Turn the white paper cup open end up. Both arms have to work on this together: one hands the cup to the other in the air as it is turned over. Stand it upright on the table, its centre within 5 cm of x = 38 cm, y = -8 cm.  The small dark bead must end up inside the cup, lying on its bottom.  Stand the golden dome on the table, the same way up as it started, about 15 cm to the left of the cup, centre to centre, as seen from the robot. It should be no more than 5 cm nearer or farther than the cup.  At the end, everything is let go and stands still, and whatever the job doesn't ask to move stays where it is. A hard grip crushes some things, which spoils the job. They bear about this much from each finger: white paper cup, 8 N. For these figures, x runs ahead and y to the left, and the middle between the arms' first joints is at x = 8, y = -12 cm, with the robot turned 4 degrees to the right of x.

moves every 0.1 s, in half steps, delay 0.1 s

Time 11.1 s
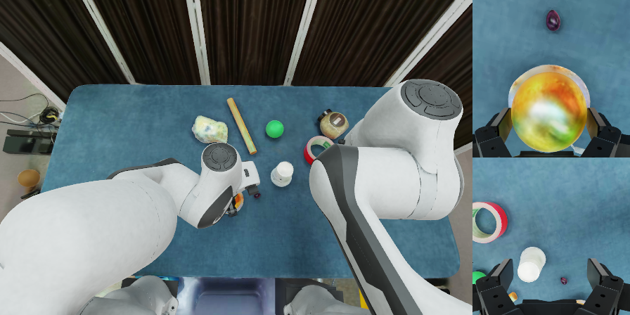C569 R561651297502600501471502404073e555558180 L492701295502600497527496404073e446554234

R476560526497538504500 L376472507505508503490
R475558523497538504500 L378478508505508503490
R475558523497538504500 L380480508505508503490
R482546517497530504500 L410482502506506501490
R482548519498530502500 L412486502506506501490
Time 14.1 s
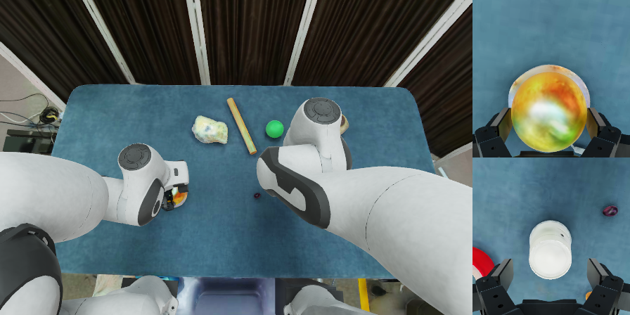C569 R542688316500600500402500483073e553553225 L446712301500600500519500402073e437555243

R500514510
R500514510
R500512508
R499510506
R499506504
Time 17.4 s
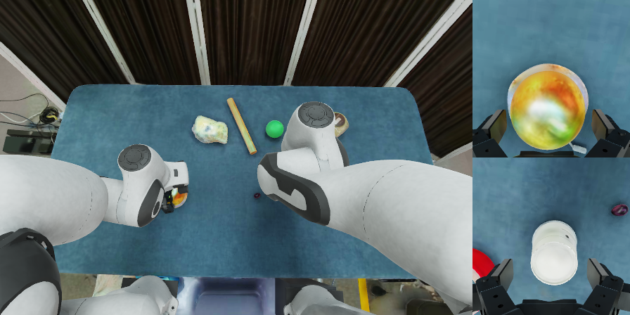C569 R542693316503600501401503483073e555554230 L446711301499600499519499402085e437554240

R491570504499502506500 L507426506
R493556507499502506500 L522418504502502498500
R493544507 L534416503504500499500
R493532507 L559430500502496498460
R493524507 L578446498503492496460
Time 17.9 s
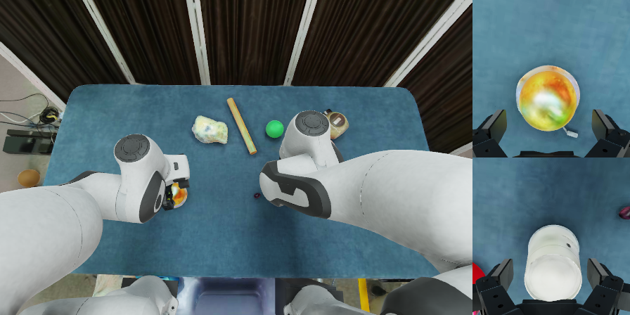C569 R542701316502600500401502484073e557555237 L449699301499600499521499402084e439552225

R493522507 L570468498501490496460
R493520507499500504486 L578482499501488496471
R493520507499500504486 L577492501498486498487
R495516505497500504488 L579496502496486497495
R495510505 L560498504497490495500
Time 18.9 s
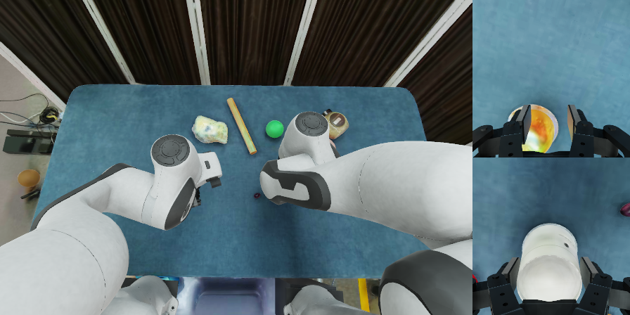C569 R541705317500600500401500484060e558557242 L469691299497600502531503405038e442552215

L537512508493494493500
R500502498 L535514507493496493500
R498506500 L535516507493496493500
R498508500 L538516506493494494500
R498508498 L535516507493496494500
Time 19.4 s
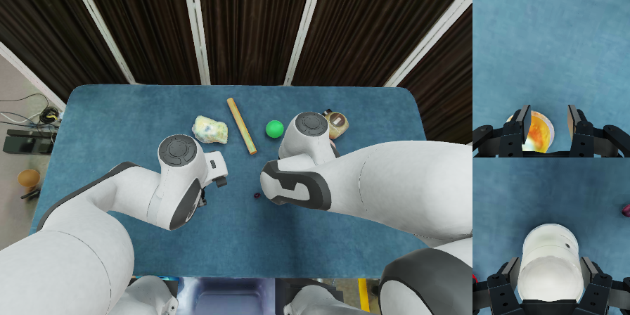C569 R542705317500600500401500483060e558557242 L472691299498600503534503406038e443552215

R498508498 L531514506493496494500
R498508500 L525514507493498494500
R498504500 L523514509493498494500
L521514508493498494500
L521514508493498494500
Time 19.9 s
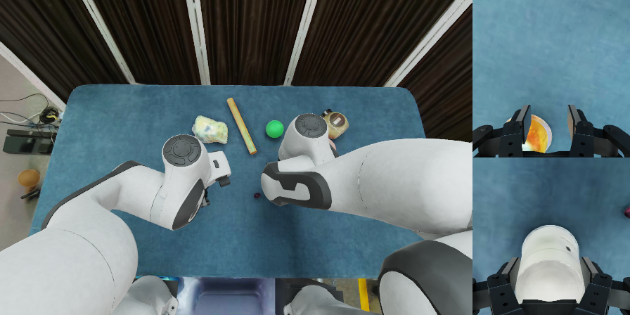C569 R542706317500600499401500483060e559558243 L474691299498600502535503406038e443552216

L519514506495498495500
L514514503495500495500
L506510501
L502506500
L498500502
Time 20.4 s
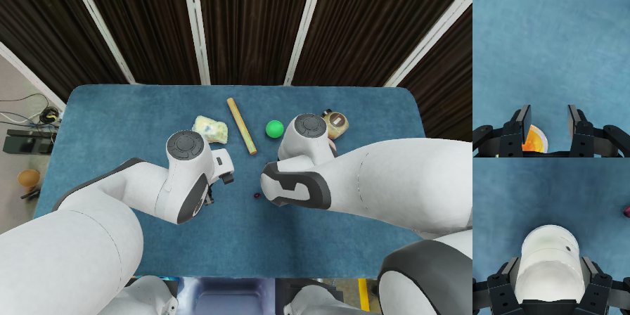C569 R541706317500600499401500484060e559558244 L477693299500600499536499407038e443552220

L495496503
L493496503
L493496503
L494496501
L492496500
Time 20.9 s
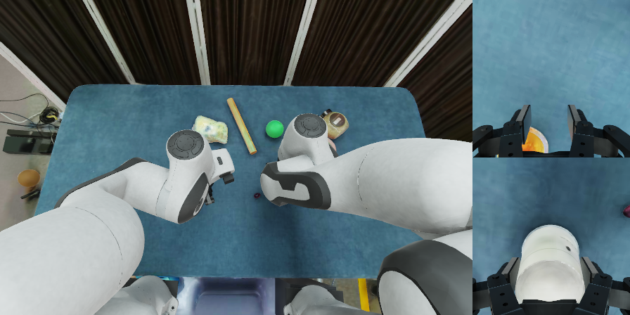C569 R541706317500600499401500484060e559558244 L478693300501600499535499406038e443552221

L492496498
L492496498
L495498497
L495498497
L495498497
L495498497
L495498497
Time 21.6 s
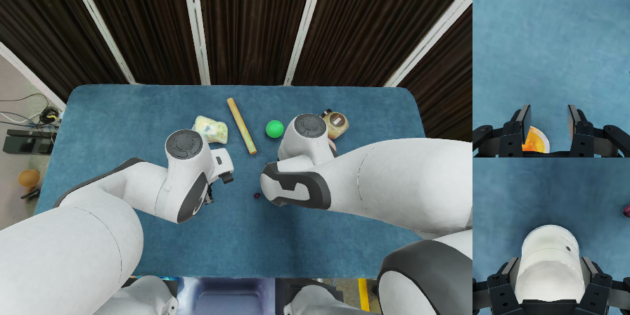C569 R541706317500600499401500484060e559558244 L477693300501600499535499406038e443552221

L496498497
hold
hold
hold
hold
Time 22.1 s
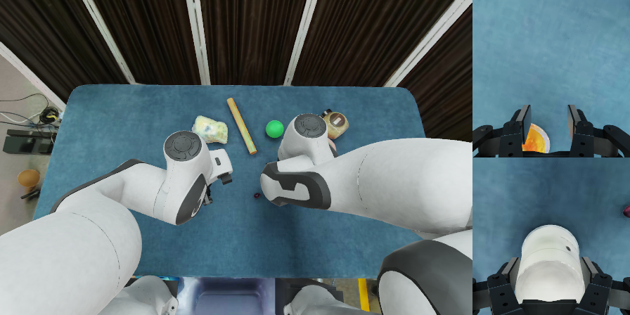C569 R541706317500600499401500484060e559558244 L476693299500600500535500406038e443552220

hold
hold
R500502500
R500504500
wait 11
R500504498
R500506498
R500506498
R500506498
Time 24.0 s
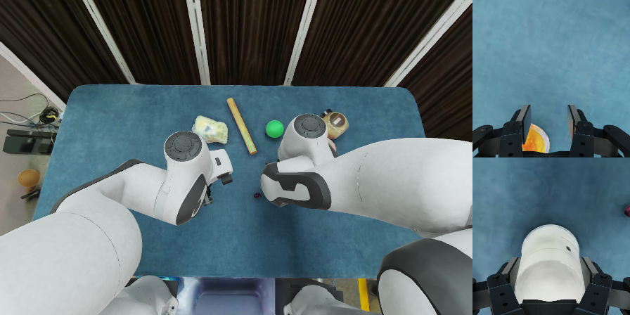C569 R541707317500600500401500484060e559558244 L476693299500600500535500406038e443552220

R500506498
R500506498
R500506498
R500504498
R500504498
R500504498
R500504498
R500504498
R500484498499500504500
R503464496498500508500
R507436495499500514500
R514408493498500520500
R526390485498498528500
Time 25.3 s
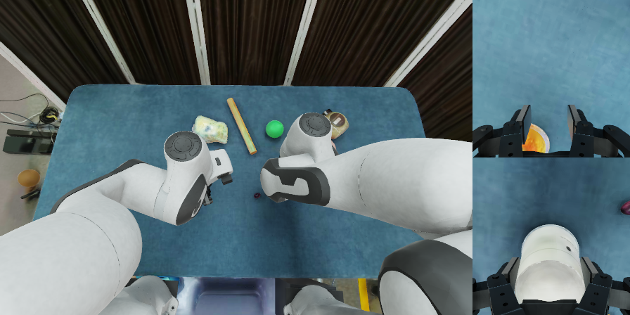C569 R541705317495600499401495485060e559557242 L476693299500600500535500406038e443552220

R535380479499498535500
R544384472499498543500 L524494501
R549392469499498547500 L549486502
R545406470500498549500 L575476501500498500500
R535416477502498549500 L594470501
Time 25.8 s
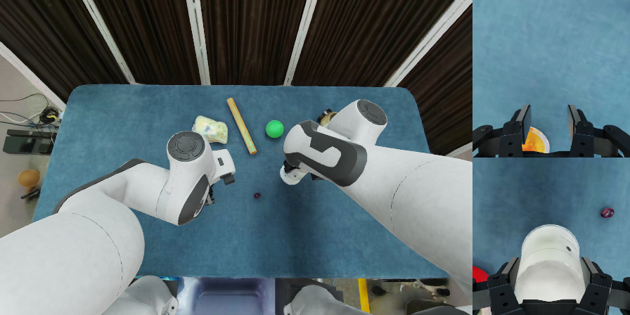C569 R550691314473596496404473488060e558553229 L479692300501600501534500406038e444552220

R520426484503498544500 L590472498498494502500
R513426486503498544500 L590480498498494502500
R510424490505498546500 L588490500497494504500
R507424493507498544500 L580496500497494504500
R511420494509500547500 L579514502497494505500
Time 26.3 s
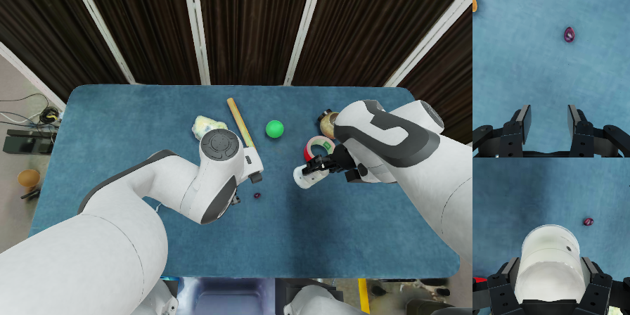C569 R559683309452587492413451491060e561553226 L497688299502600501536500407038e446552222

R513420497508500549500 L579528504497496505500
R510424500509500547500 L574536507497496505500
R513424505509500547500 L570542508
R511430508509498547500 L561544510
R508434512509498545500 L551540510
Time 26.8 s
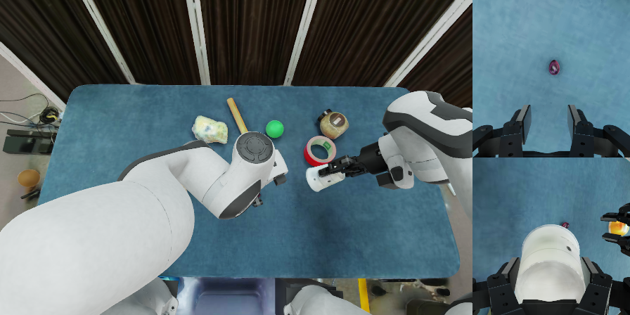C569 R566674305434575492426434494060e565553226 L511692298501600500537499407038e448554234

R501444516510498539500 L537532510
R498446520511500535500 L527522510
R496446520514498533500 L518512512
R494446519514498531500 L511506515505498503500
R494446519514500529500 L507504514505498503500
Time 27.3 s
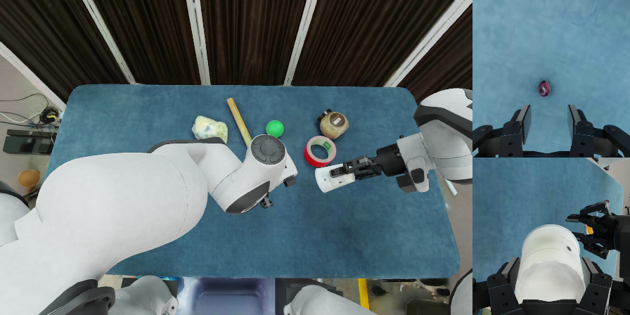C569 R571670303423563491437423497060e569554229 L518698297502600497538497407038e450557245

R494446521515500528500 L505504513505498503500
R489450522516500524500 L503504513505498505500
R491450523516500524500 L501502515505498505500
R491448523515500526500 L499500514505498505500
R489448522516500524500 L497500514505498505500
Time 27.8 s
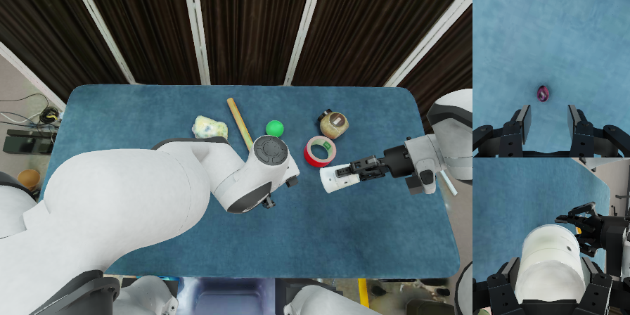C569 R573668302419558491442418498060e572555231 L519699298502600498538497408038e450558246

R489452524516500522500 L495498513505498505500
R487456524517498518500 L495498513505498505500
R483458525517498516500 L498498510
R481458525517498516500 L499498506
R481458525517498516500
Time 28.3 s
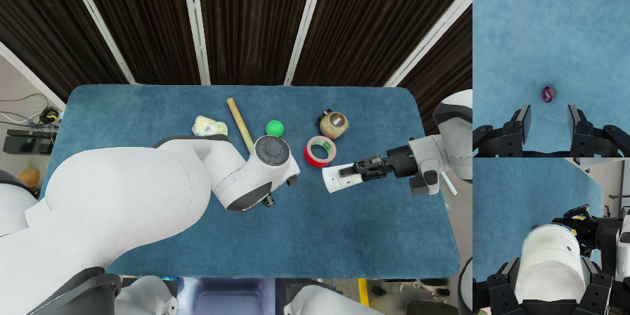C569 R574666302417555491445416498060e573555232 L519699299501600500539499408038e451558247

R486464520514500511500
R491476513511500508500
R494486507505500503500
R496494501
R496498499
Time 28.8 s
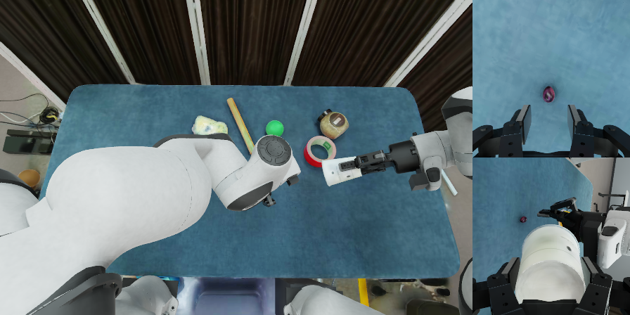C569 R572662305413550494451413492060e573555232 L519699299500600500539500408038e451558247

R496500497
hold
hold
hold
hold
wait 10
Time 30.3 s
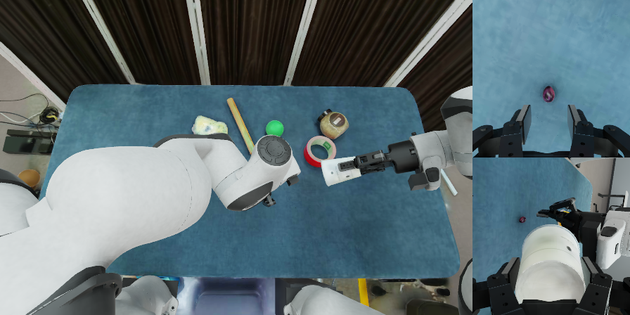C569 R571662305413550494451413492060e573555232 L519699299500600500539500408038e451558247

hold
hold
hold
hold
L500514500
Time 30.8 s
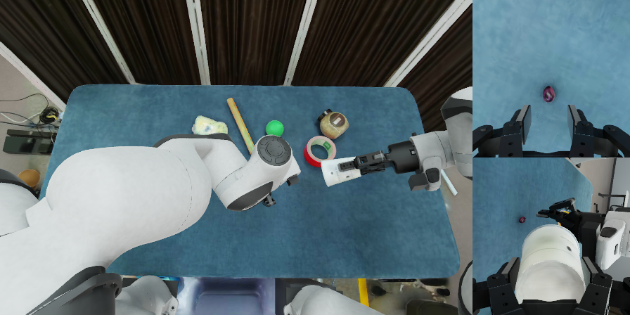C569 R571661304414550494451413491060e573555232 L519699299500600500539500408038e451558247

L500528502
L500546502
L504556501
L508550500
L511546498
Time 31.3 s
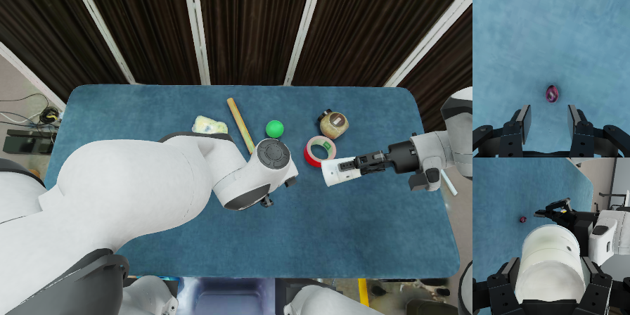C569 R571662304414550494450414492060e573555232 L518703299498600500539501408038e451559251

L512538500
L512532502
L512522502
L512520502
L512520502
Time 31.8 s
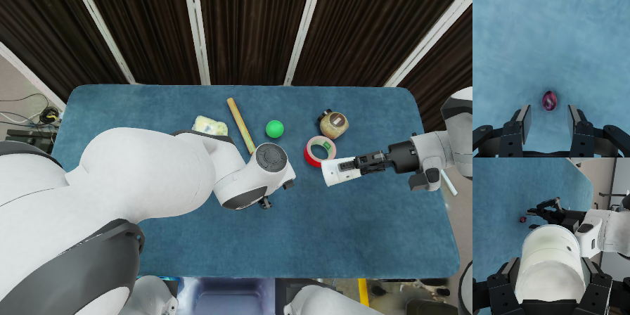C569 R571662304414550494450414492060e573555232 L518709299498600499539500408038e453562256

L512520502
L510520502
L510520502
L510516502
L512514502
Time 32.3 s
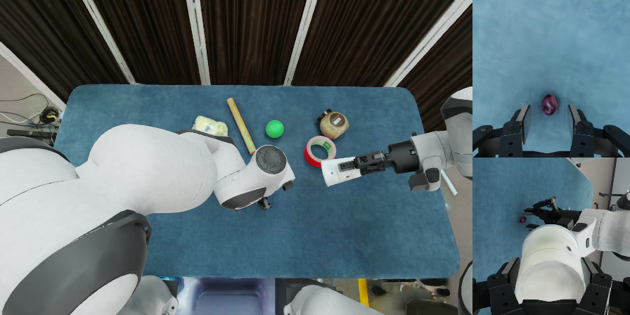C569 R571662304414550494450414492060e573555232 L518712299498600499539500408038e454564258

L512510502
L511506504
L509506504
L509504504
L508504502501500496468
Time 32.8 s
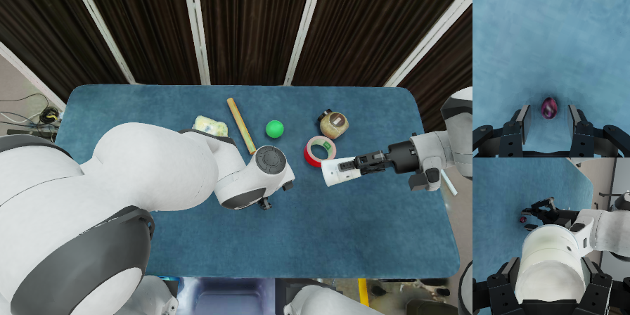C569 R571662304414550494450414492060e573555232 L518713299499600499539500408038e455564259

L506504499500500498468
L504502501500500498470
L502500500500500500486
L500500500500500500490
L498500500500500500490
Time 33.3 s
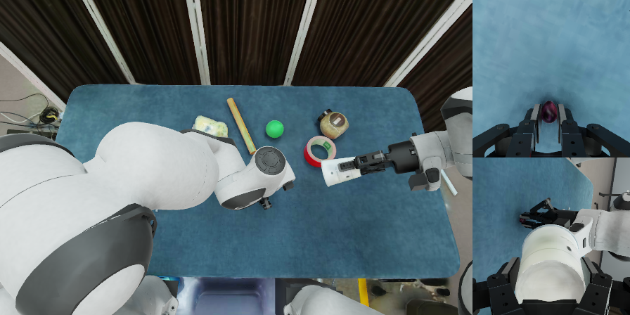C569 R571662304414550494450414492060e573555232 L519713299500600500539500408016e455564259

L498500500500500500490
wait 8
L498480500500502498490
L496462499501502494490
L494432499502504490490
L486404497503506486490
L478412498504506491490
R484494499498500508500 L458406494506508489490
R466486497499500514500 L448406485507508487490
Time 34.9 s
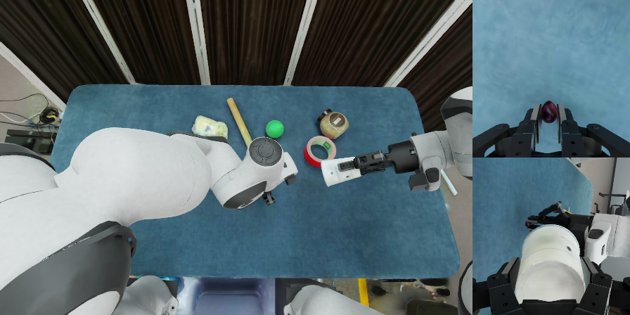C569 R571662304414550494450414492060e573555232 L522704301508600499538496408016e451561253

R458484496498502518500 L446412483507510487490
R438476495498502528500 L433410486511510486490
R426470493497504534500 L426410485514510482490
R418466493499504536500 L424408482514512480490
R414464493498504538500 L422406480515512478490
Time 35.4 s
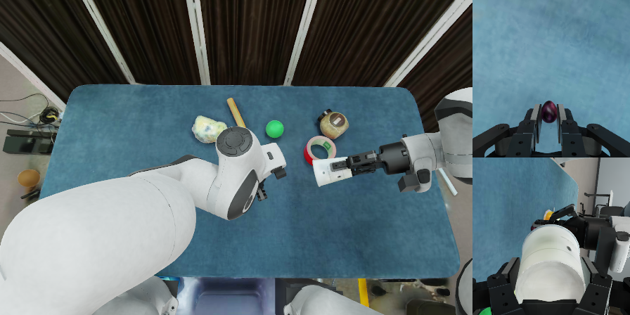C569 R563659304409540494460409494060e572555232 L517689301523597501533493406016e448554232

R410464492498502540500 L427404479513512476490
R408462491500502541500 L433402476512514472490
R434472495502502531500 L450428476508510479490
R433472497502502531500 L454430474509510477490
R431468496503504535500 L457428471508512473490
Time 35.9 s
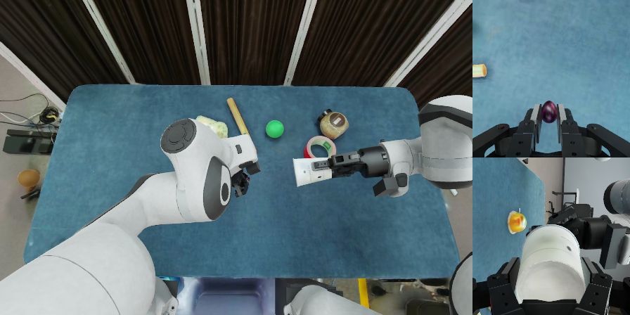C569 R549654302403523493477403497060e571555233 L507674302536593504527494404016e443553211

R419464496502504541500 L453420472508514469490
R438474495503502533500 L462436474507510475490
R436476495503502533500 L463430472510510473490
R433470499503504535500 L466426469508512469490
R423464499502506541500 L462416468509514465490
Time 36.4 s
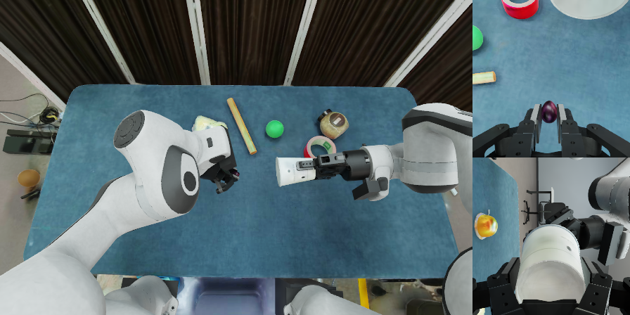C569 R536649301400505494495400499060e570555234 L499661302549587505521493402016e437555198

R441474498503504533500 L471434472510510471490
R438476495503504533500 L471430472510510469490
R435472497503504537500 L471426470511512467490
R425464497502506541500 L465416470511514464490
R443474499503506533500 L473434474510510469490
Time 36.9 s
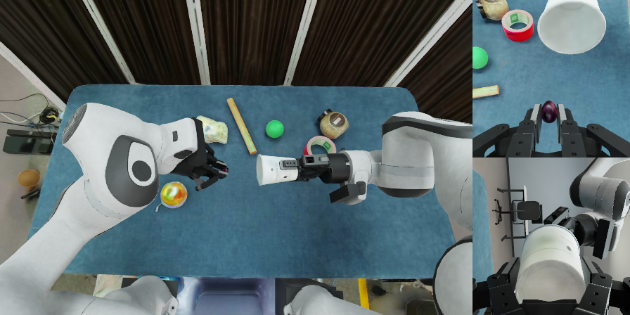C569 R524644299401488495512401501060e569556237 L492649301563578504515493401016e431558189

R439474498503506533500 L470430476512510470490
R439470500503506537500 L470426476512512470490e499526447
R433466499502506539500 L466422475513514468490e499524453
R445474499503506533500 L474430478512512472490
R453478501502506531500 L477434483513510474490
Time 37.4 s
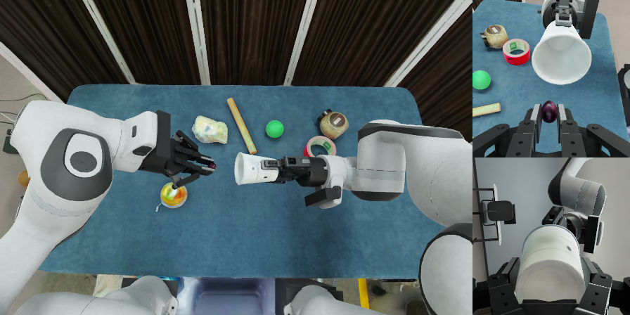C569 R513640298404472496528404502060e568557240 L485638299574567503510493401016e428560184

R462478505502508529500 L485440485513510478490
R466478505503508527500 L489442483512512480490
R471480504503508525500 L491446484512510482490
R475482503504508521500 L493452484511510484490
R481484504502508519500 L493458484511510488490
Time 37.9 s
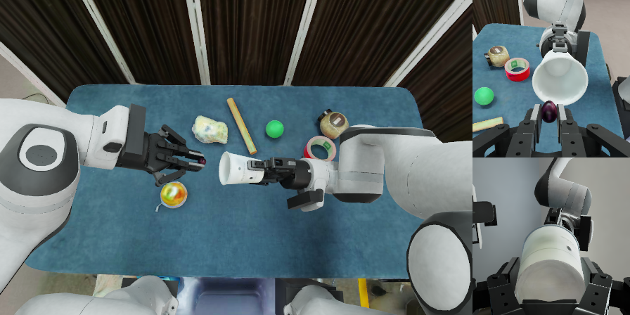C569 R504637297408460496540408503060e567559245 L480629299582557502506495400016e427561182

R485484505502508519500 L495462483511508488490
R485484505502508519500 L495464483510508490490
R484484507502508519500 L495466483510508490490
R484486507503508517500 L495466483510508490490
R491488506503508515500 L497470483510508490490
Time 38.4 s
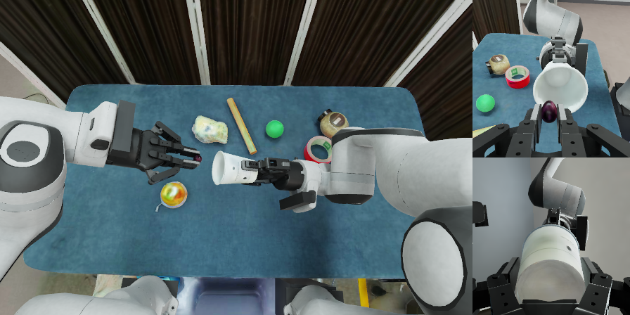C569 R500636297410456497544410504060e567559247 L479626299585553502505496400016e426561182

R494488507503508513500 L500474482510508492490
R498490508503508513500 L502478482509508494490
R500490508503508513500 L504480482509508496490
R501490506503508513500 L504482482509508496490
R500490508504508511500 L504482482509508496490
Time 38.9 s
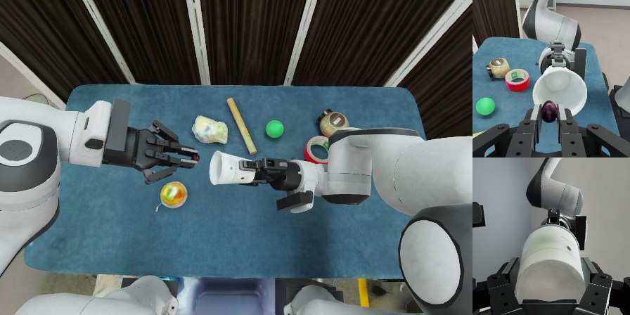C569 R499635297411454497546411504060e567560248 L478624299586551501504496400016e426562182

R501494506502508509500 L503484486507504497490
R501496504501504506500 L502488490507502497490
R504498503 L503494495
R504498501 L505500497
R504498501 L505504497
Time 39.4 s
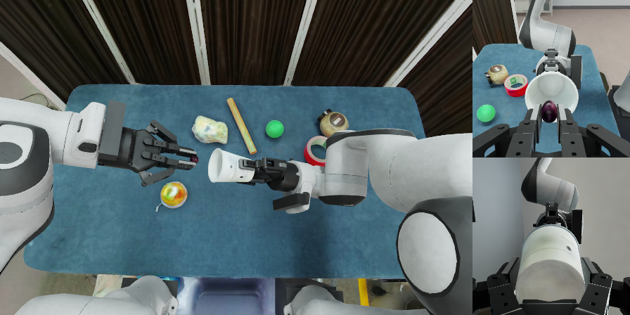C569 R499634297413450499550413501060e567561249 L478621297587550501501500400016e426562180

R504498501 L504508499
L504508499
L502506500
hold
L502498502
